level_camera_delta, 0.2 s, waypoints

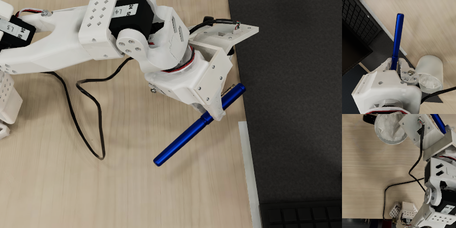R 37 408 219, 47 88 -9, -68 42 60, 13. Camera 528, 0 89 46, 100 0 0

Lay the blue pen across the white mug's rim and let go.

R500490530499488499487
